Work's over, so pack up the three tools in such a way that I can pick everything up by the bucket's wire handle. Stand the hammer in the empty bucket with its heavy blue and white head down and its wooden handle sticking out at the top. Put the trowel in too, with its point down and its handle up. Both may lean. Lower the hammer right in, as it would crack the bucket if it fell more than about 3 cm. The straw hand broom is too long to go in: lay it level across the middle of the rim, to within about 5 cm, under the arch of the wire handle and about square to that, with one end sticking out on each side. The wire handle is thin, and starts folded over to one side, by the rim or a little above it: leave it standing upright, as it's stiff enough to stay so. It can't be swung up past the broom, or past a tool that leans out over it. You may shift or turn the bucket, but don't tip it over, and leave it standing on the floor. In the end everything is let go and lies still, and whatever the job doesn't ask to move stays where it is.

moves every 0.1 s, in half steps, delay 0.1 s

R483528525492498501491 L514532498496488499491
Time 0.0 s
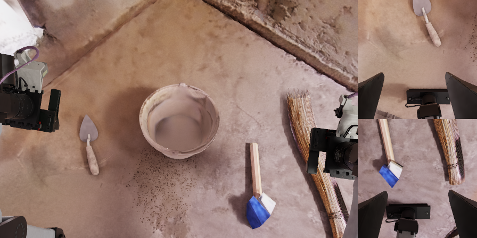C563 R590686307508591542599498486087 L411689343507588547599500486087

R465558548484496502491 L526564496494476499491
R447592575474494504485 L537592490491462497486
R438612582468496505490 L540596484493450497491
R438618584468500505491 L537598480494444499491
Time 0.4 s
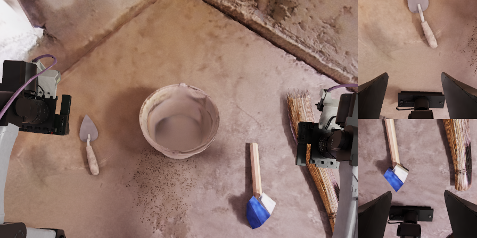C563 R584695316504594534600499491072 L417703344504591542600498494073

R437618580470500502500 L536604482494440499500
R441618576472500502500 L530608485496442499500
R440618574474500502500 L528610488498444498500
R449618566482500501500 L521604491500452500500
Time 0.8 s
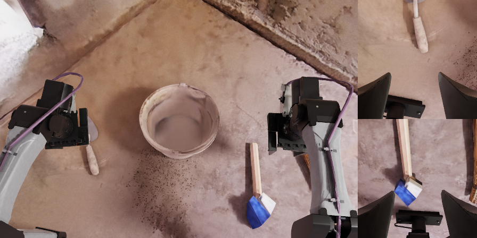C563 R572719330500599513600501495067 L424726340494594535598499520067

R455614563488500500500 L517600493500460500500
R470600541492500499500 L510588497500470500500
R479596521494502499500 L503582495498478502500
R488570504 L499556496500484502500
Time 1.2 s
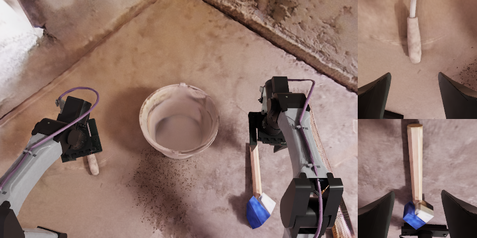C563 R567735339499600509600502496067 L427740339490594534594498533067

R493548495494502499500 L495536497500490502500
R493526495 L496516501500492502500
R494518499 L496508503501494504500
R493514497 L496506503
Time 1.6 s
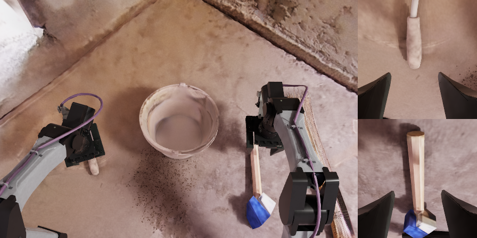C563 R566741339499600507600502495067 L427746338489594532593498537067

R494514499 L496504503
R496514499 L496502503
R496514499 L496502503
R495512497
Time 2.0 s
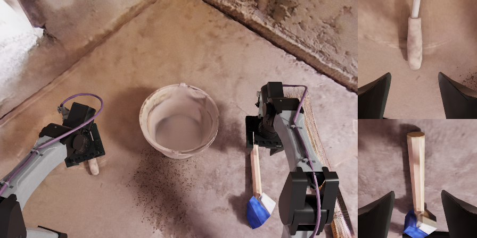C563 R566742339499600507600502495067 L427746339488594532593499538067

R498506498
hold
hold
hold
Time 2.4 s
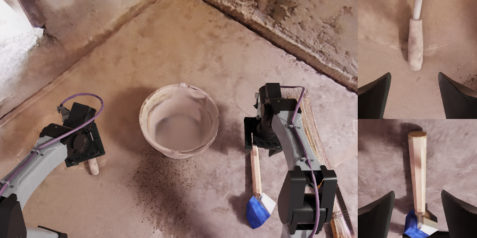C563 R566743339499600506600501495067 L426746339487594533592500539067

hold
R498530500 L500532500500502498500
R498560500 L500564500500504498500
R499574492 L497578492
R499574490 L498576488494504501500
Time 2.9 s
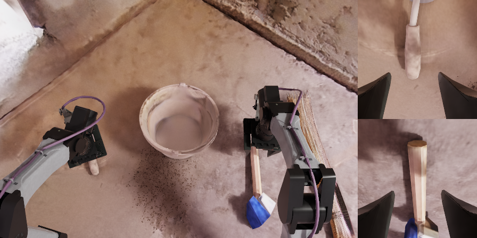C563 R566749340499600508600501495067 L427753340487593535592498539067

R499554492 L499554494
R499540494 L499542494
R499522496500498498494 L499524496498504500494
R500512498500498498495 L499514496498504500494
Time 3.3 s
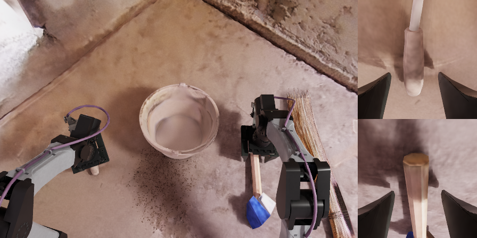C563 R566759339500600507600501495064 L426763339487593534592499539065

R498506498500498500491 L500506498498504500490
R500504498500498500493 L500502500498504498494
R500502498498500500489 L500502500500504498489
R500502498498500500492 L500500500500504498492
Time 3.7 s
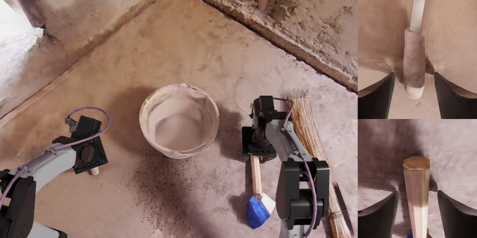C563 R566760339500600507600500495053 L426764339487593533592499539053

R500500498500500500488 L502500498498504498488
R500498500500500500492 L502500500498504498492
R500498500500500500460 L502498500500504498460
R500498500500500500460 L502500500500502498460
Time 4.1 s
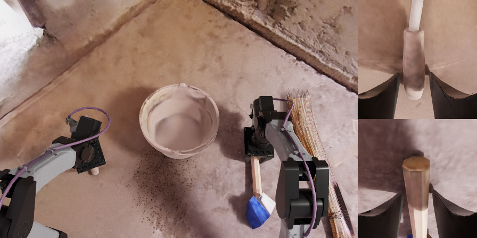C563 R566760339500600506600500495025 L426764339488593533593499537028

R498498500500500500475 L502498500500500500473
R498498500500500502475 L502498500500500500473
R498498500500500502475 L502498502500500500473
R497474496510500500490 L500458502
R497448494520500501490 L500416502
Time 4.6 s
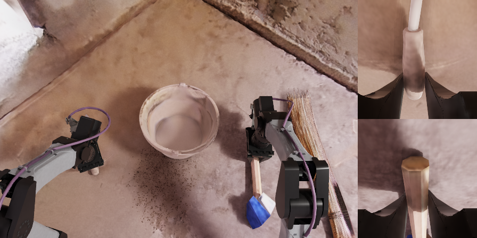C563 R566760339501600507600500495026 L426764337487594531593501537028

R498410484534500499490 L506368523505508503490
R496376474546500499490 L513332559517516506490
R496356462554500498490 L517332584522532513490
R495350450556500498490 L513352587518544524490
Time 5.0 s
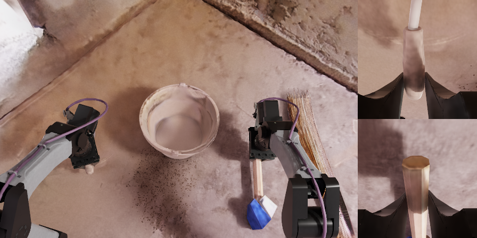C563 R566748336501596528600500496026 L427745338486596525595506530028

R496356436556500498490 L509384588511554533490
R496366430556500498490 L503412589506558540490
R496378420556502498490 L498428583503562544490
R497388413556502498490 L498428581503562544490
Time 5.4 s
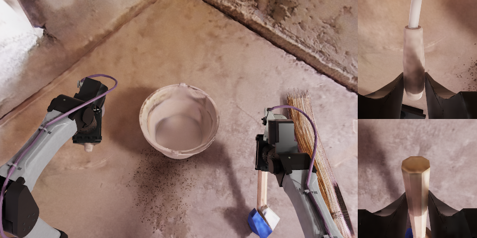C563 R565730326502585553600500497026 L430731349482594529598517505028

R497392413559500499490 L498428583503562544490
R498396417559498499490 L499428585503562544490
R495376450559490501490 L499430585503560546490
R491352481561482501490 L498430583503560546490
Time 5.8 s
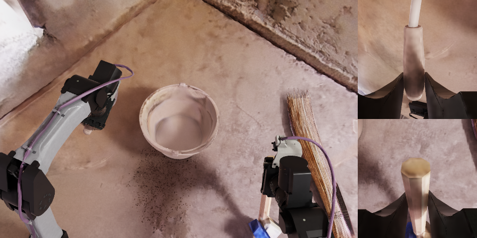C563 R564716310501566575600500498026 L432724360475591532590534473028

R480322515555468504490 L498430581501562546490
R471294535553456504490 L498428581501562546490
R460266546549448505490 L499430577501558544490
R449252550550440507490 L501434571502554542490
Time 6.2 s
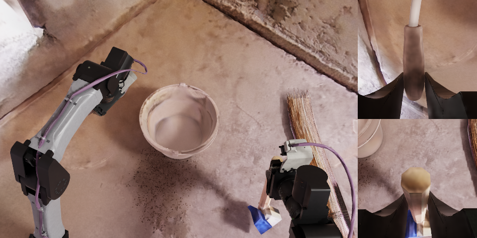C563 R562698313488554583599503513026 L435716373469587538565549442028

R445268541547440505490 L498444555503542534490
R446288528543442506490 L496450543504532528490
R453326511539452504490 L494460527507518519490
R462350502537462505490 L495466519508508513490
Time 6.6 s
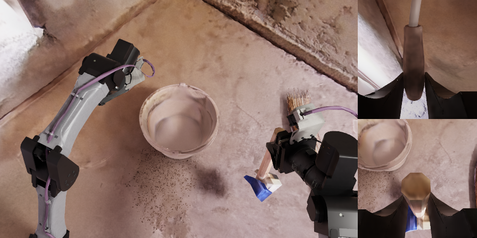C563 R558678321468547582594506534026 L436712379467585542548553430028

R472378490537474503490 L496472513509502509490
R482398485533482501490 L498472512511500506490
R487408482533486501490 L498474512511500504490
R489408483532490499490 L498474510511498504490
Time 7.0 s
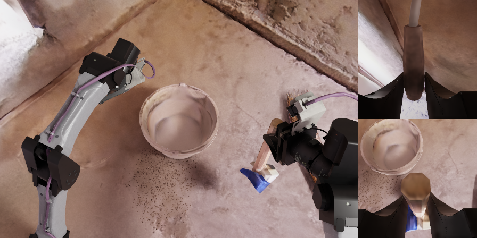C563 R555673323459545579590507543026 L436711380466584542544554428028

R492408485532492499490 L497478509511498504490
R492408485532492499490 L497486507507498503490
R492416485528492500490 L498494502
R494434485522494501490 L500496502
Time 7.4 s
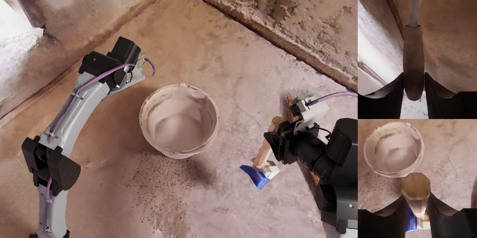C563 R555667323456539581589504546026 L435708381464581545543558430028

R496460484514498500490
R497482490506500501490
hold
R503502506
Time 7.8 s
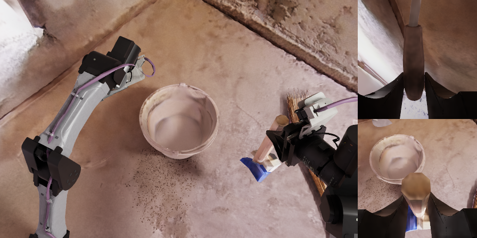C563 R554662320455533583588501548026 L435708381463581545543558431028

R503502506
R479498523502496500490
R453492539504490499490
R452494542502490500490
R446496545500488500490
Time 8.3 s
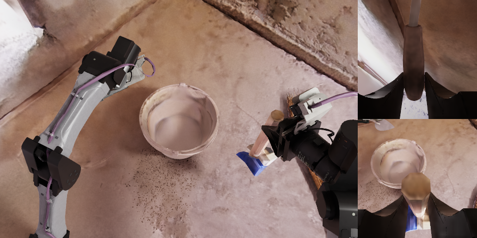C563 R549660325450530581585499553026 L435708381463581545543558431028

R444498545500488500490
R435492554504488499490
R455494539504492499490
R455496537504492499490
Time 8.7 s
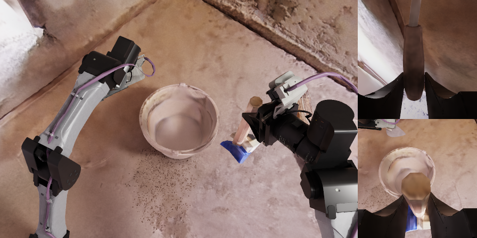C563 R539659332443529577580499560026 L435708381463581546543558431028

R449494540504492499490
R433490551506488499490
R427496551506486499490
R427502549506486499490
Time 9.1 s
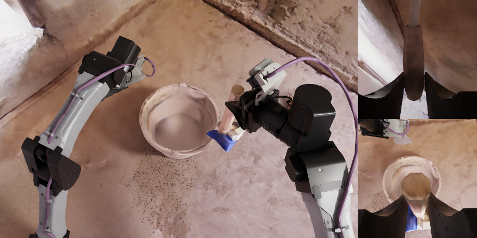C563 R531658339438527574576497565026 L435708381463581546543558431028

R430504549506486497490
R432514547506486497490
R434522542508484497490
R435526538507484495490
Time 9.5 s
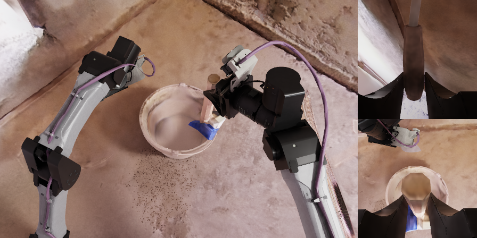C563 R518662348431526568569497572026 L435708381463581546543558431028

R436538532507482493490
R437546528507482493490
R441548523509482491490
R446564516506482489490
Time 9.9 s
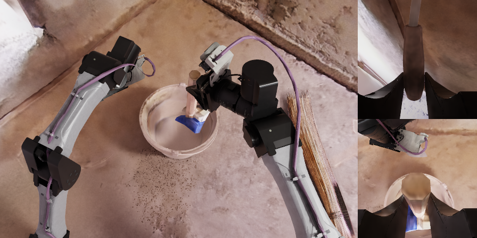C563 R509668355426525562563494578026 L435708381464581545543558431028

R449582512504482487490
R451594511504484487490
R456608505502486486490
R459616498502488484490
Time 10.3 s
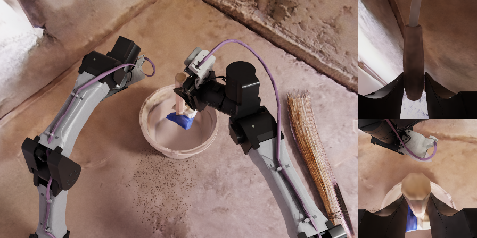C563 R502675358422524558557490581026 L435708381464581545543558431028

R465612493504488483490
R469608484508492485490
R475606480512494484490
R485582480508496485490
